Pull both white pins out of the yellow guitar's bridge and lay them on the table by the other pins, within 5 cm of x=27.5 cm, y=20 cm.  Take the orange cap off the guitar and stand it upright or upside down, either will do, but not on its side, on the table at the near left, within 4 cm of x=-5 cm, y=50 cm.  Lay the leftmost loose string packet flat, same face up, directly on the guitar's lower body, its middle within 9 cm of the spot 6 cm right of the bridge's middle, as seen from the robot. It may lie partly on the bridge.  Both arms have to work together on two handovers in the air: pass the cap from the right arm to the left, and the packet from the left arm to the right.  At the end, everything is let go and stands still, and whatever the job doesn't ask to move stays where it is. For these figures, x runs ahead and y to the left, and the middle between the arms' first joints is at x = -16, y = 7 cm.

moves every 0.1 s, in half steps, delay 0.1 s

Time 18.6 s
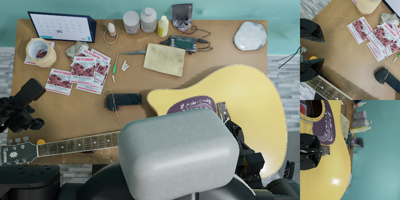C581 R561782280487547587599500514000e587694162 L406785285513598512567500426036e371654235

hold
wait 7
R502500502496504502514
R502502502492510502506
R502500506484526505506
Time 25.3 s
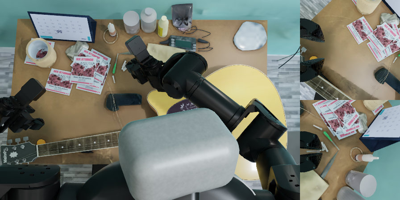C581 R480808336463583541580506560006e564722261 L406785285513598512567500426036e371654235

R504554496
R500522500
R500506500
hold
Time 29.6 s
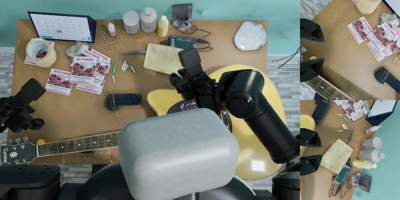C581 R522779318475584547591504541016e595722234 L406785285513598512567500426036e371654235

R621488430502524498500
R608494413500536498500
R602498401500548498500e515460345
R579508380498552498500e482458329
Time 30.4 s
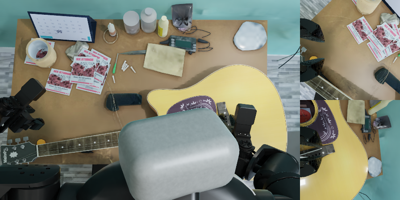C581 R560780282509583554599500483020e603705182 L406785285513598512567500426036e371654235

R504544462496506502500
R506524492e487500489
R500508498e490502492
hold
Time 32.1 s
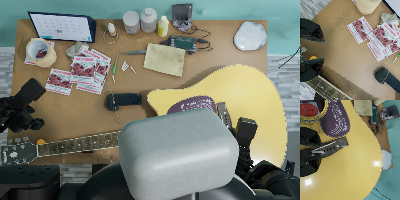C581 R562787275511585552598501478017e599701175 L406785285513598512567500426036e371654235

R500516508502502502495
R502514506
R500510506
R500504506502500502495
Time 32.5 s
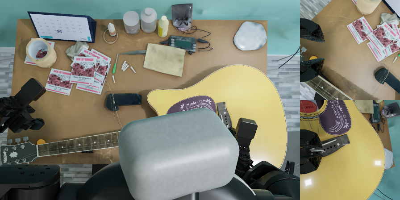C581 R562791275511584552597501477012e598702175 L406785285513598512567500426036e371654235

R498500506502500502495
R500500502502500500495
R502500502500500500495
hold
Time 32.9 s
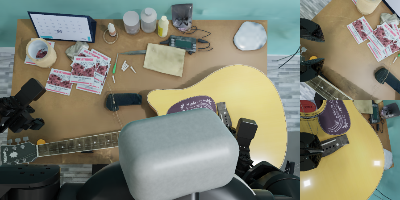C581 R562791276511584553597502477003e598702175 L406785285513598512567500426036e371654235

hold
hold
R500500502500500500504
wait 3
R500494500
R500488500
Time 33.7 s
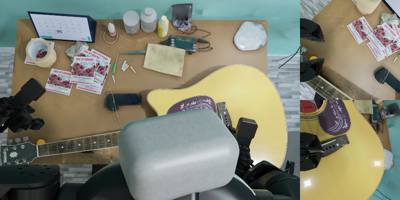C581 R562791275511584553597502478003e598702175 L406785285513598512567500426036e371654235

R500490502
R502494504
R502496502
R502496502
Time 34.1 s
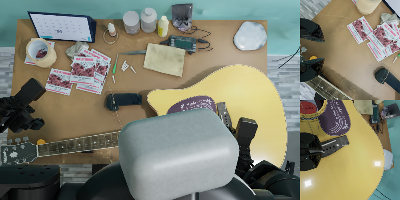C581 R562790275510584553597502478003e599702175 L406785285513598512567500426036e371654235

R502496502
R502496502
R502496504
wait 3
R500484506
R501468512
R494448536502492500500
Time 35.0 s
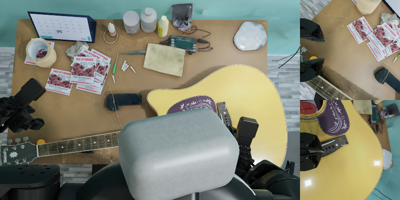C581 R562788276511584552597502477003e600702176 L406785285513598512567500426036e371654235

R485436555502484500500
R466448596504460502500
R450468622504440504500
R438480633506436502500e531556661
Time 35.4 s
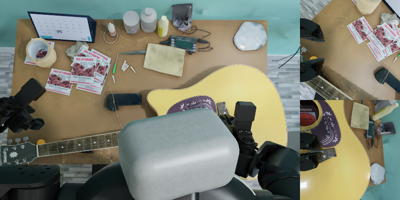C581 R555780287497585552600504499003e605707189 L406785285513598512567500426036e371654235

R420486624504438502500e506552666
R397492605502452504500
R388494593504464502500
R369502570502468504500
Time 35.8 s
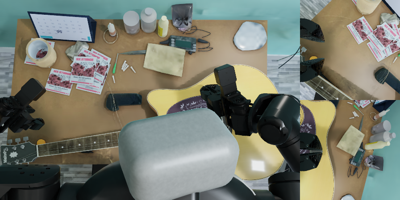C581 R539778309476585548593505538003e605717220 L406785285513598512567500426036e371654235

R365506562502474502500
R364508552500476502500
R360508549500476502500
R364512548500478502500
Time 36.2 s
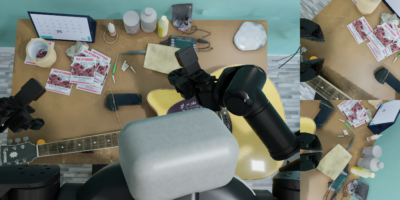C581 R512780320467584543584506554003e590723241 L406785285513598512567500426036e371654235

R364514544500476502500
R376538540500476500500
R386562537500476500500
R425602522500486498500
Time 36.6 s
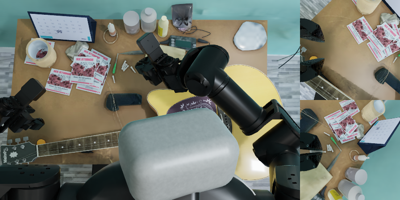C581 R485786330458583537574508567003e574722258 L406785285513598512567500426036e371654235

R459626512
R488640495
R496634490
R502602492
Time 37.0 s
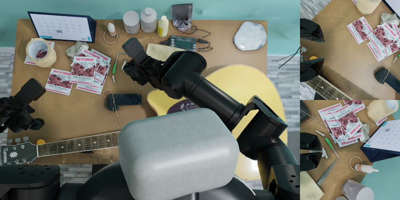C581 R477809333457583536572507569003e564721262 L406785285513598512567500426036e371654235

R501574488
R498542494
R502528494
R500512498
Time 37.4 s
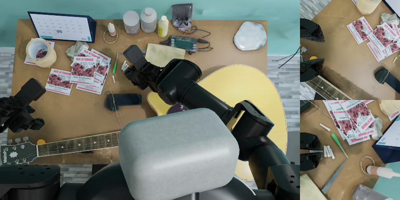C581 R477822332458583535572507569003e557721262 L406785285513598512567500426036e371654235

R498504496
R498504496
R500504496
R500502496
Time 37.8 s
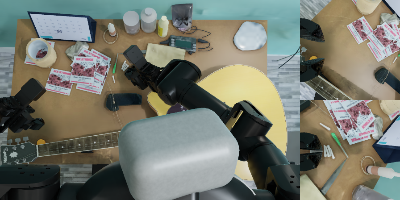C581 R477823333458583536572507569003e556721262 L406785285513598512567500426036e371654235

R500502496
R500502496
R500502496
R500502498
hold
R500502496
R500504496
hold
R500502498500500500514 L502498506500504500500
R500502496498500500507 L505498514500510500500
R500488496 L508494536500526502512
R500474498 L510492552500536502512
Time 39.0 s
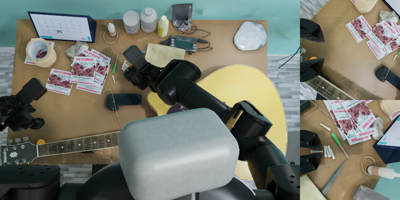C581 R477823332458584535572507569009e557721262 L407785286513599510562500422037e371656236

R498438502 L517488573502546502522
R498410502 L518486579502554504517
R496382506e549490514 L522488581502554504524
R496370504e543486516 L522492579500554502517
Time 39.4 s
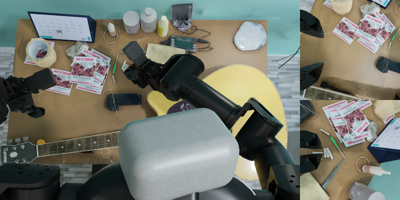C581 R478810331459585534572508569009e563721262 L409783298513599504530500405059e372664240

R508364502 L519504571500556502524
R514366495502500504500 L513512567502556504517
R535390480485512523500 L511536558500544502518
R548410464468524542500 L510558554498532502511
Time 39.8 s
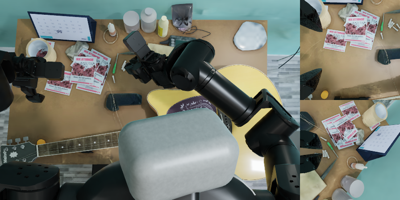C581 R480784329456584532572512568009e572719262 L413785312511599500489501401084e376676245

R576436452460530546500 L506586540498514502506
R574440447460528548500 L507602528e545584524
R569448441460528544514 L503612512e549582516
R561448439460530544514e564504411 L502614506
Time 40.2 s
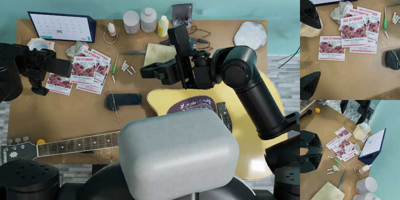C581 R492769318434572520572553546010e585723248 L414802320510600498479500402092e383690252

R549452438462526542521e558498413 L498600504
R547464442466522536515 L498588500
R528474459477516525513 L500558504
R521488473485512515507 L498536504
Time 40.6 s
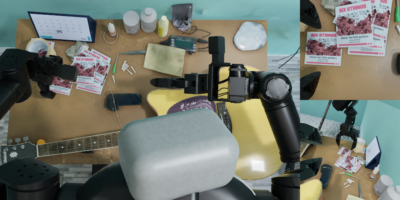C581 R501759306419556516558579518031e594723233 L414821320510599498479500402092e392702255

R507492488492506508500 L496514506
R504500496 L498504504
L500498504
hold
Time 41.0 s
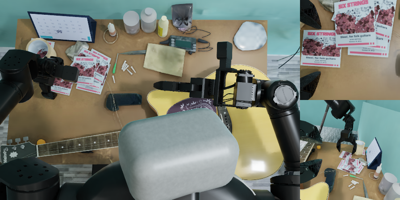C581 R502757304416552517554583512036e596723228 L414824321510599498480500402092e395704257

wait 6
L498508502
L500514504500502500500
L500516502
L502514502500502498500
L500510502
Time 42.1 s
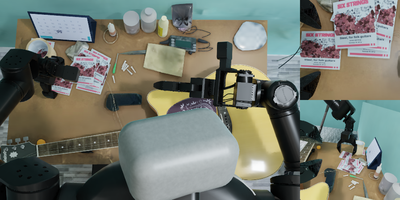C581 R502757304416552517554583512036e596723228 L414826322510599498478500402092e397705258

L498510500
L500510500
L500508498
L502504500
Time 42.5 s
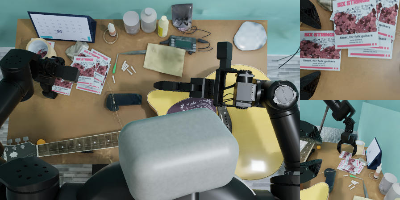C581 R502757304416552517554583512036e596723228 L414828322511599498478500402092e398706259

hold
hold
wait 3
L500500500500502500494
L500500500500500500494
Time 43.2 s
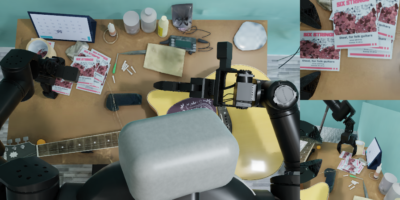C581 R502757304416552517554583512036e596723228 L414828322511599498478500402092e398706259

L500498500500500500488
L500498500500500500490
L500498500500500500488
L500498498500500500494
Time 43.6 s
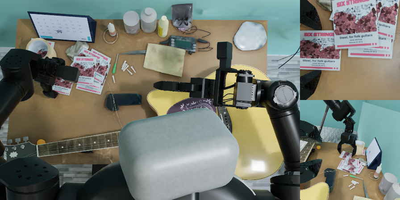C581 R502757304416552517554583511036e596723228 L414828322510599498478500403087e398706259

L500498498500500500494
L498500498500500500494
L498500498500498500504
hold
